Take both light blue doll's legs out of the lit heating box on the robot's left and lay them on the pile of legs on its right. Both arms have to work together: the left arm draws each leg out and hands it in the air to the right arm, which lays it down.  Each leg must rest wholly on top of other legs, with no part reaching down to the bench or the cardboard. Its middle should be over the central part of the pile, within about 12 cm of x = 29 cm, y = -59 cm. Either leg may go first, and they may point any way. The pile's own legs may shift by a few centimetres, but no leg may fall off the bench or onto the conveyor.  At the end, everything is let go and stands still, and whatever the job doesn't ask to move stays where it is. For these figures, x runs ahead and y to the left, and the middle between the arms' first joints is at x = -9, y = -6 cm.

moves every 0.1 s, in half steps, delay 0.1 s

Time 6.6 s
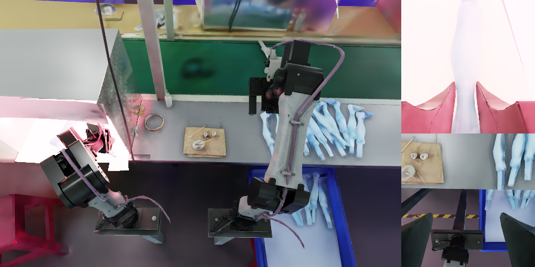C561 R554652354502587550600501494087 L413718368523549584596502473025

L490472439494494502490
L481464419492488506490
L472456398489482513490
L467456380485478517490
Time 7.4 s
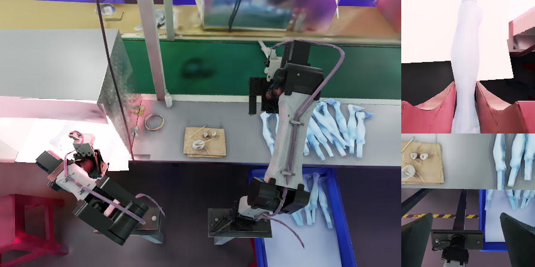C561 R554652354502587550600501494087 L413708330511572568599489496025

R488504503498504502500 L505396414458500530490
R476508505496508504500 L517394419450502527490
R451516511494518508500 L538396428454510525490
R437526514489528511500 L554400437461514522490
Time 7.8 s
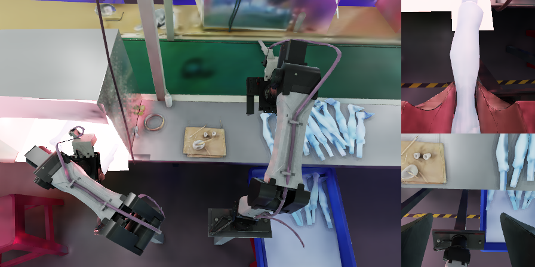C561 R550652355501587549600502495087 L421690317509588546600494492025

R419536521485542515491 L571416458483526517490
R408540525483552517491 L577430481503534512490
R402542528481558519491 L583452513518538505490
R402542528483562519500 L588466537526538498490
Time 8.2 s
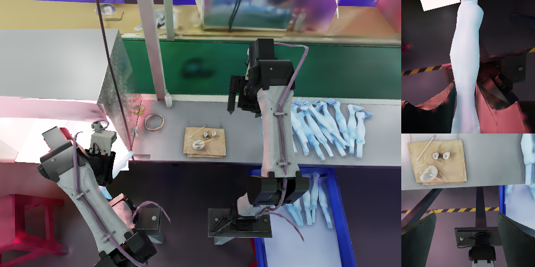C561 R534658358501592540598508480077 L435678312513591539594500467025

R400538528483564517494 L592482568531530488490
R398530528485564517500 L595494588531524480490
R396526532487564517493 L592512596526518475490
R396522534491564519495 L589530594518518475490
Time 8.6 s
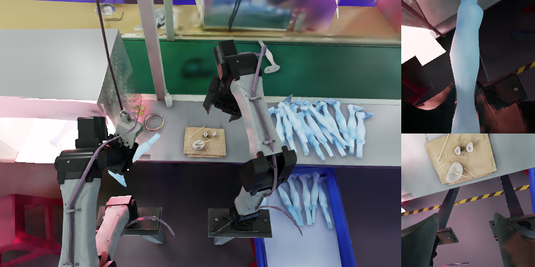C561 R516666361503596527589510455069 L451675328530579554583507444025

R394522534491564519493 L584538599514520475490
R394522534489562519500 L586538599514524475490
R400520532489556517495 L585534591514528475490
R406520528489552517500 L583532583513530477490
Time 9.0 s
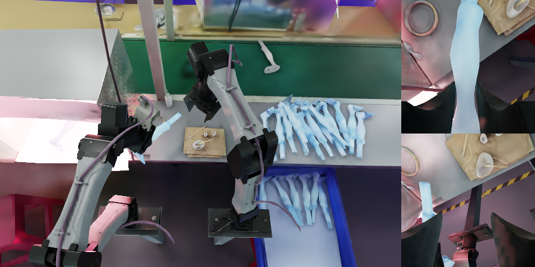C561 R499672365502598518574511433061 L464680350545567559576505435025

R425512521493542516500 L569526558511526481490
R441504516495534514500 L556522539509522485490
R463496512499524510500 L535516514503516490490
R477492509502516508500 L520510499500510494490
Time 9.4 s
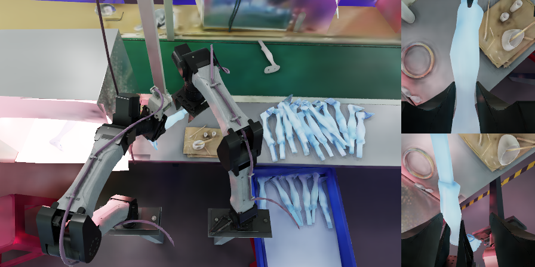C561 R489675367500599514561511422060 L473683360556560558570504429025

R486492507502510506500 L512506493500508496490
R488492507502506504500 L508504494502506496490
R490492507502504504500 L508504494502506496490
R490492505 L506504494502504496490
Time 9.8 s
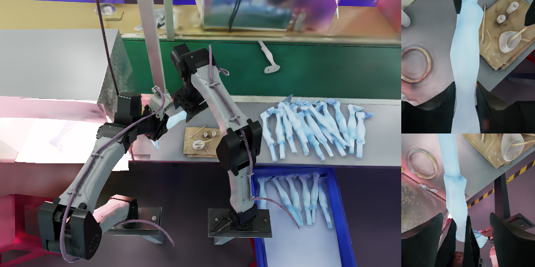C561 R489674368500599514559512420060 L474683360557559557569503428025

R492496504 L504504494
R494498502 L504498496
L502494498
L502494498
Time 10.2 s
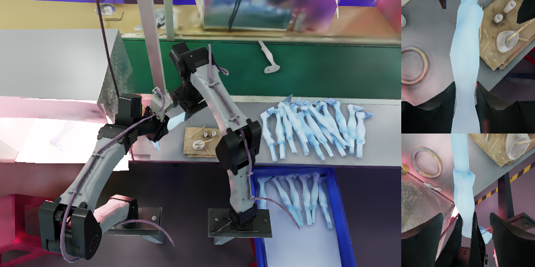C561 R487674368499599515558513419060 L474684359558559556568502427025

L500496500
hold
hold
hold
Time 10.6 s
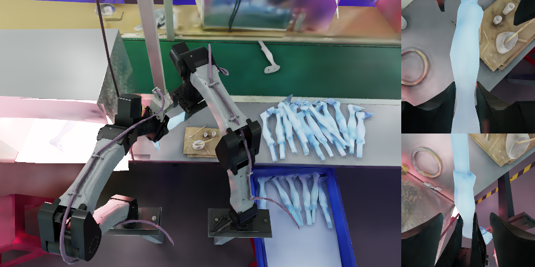C561 R487674368498599515558513419060 L474684359559558556568503427025

R498518504502502498500
R498536508
R498554506504504498500
R504554500502504496500
R508538496504504496500
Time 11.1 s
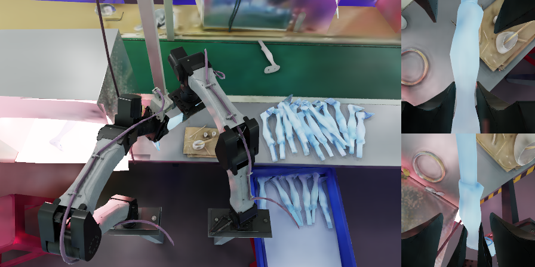C561 R485683370498599514557513419060 L474684359559558556568503427025

R510520497508504496500
R512504497508504496500
R512502497508504496500
R512502499510502499500
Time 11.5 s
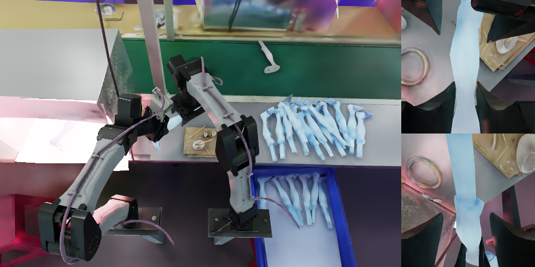C561 R484687371499599515556513418060 L474684359559558556568503427025

R512506497508502496500
R514506497506502496500
R512504499508502496500
R512506499508504496500
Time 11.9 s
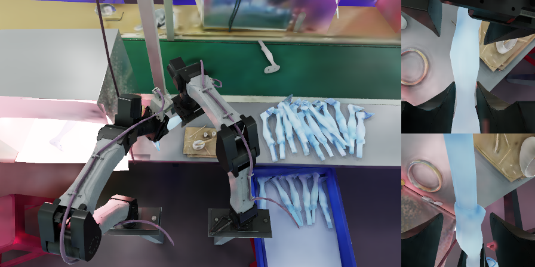C561 R484690371499599516556514419060 L474684359559558556568503427025

R514500497506504496500
R514492495506502496500
R514488497508502496500
R514488497508502496500
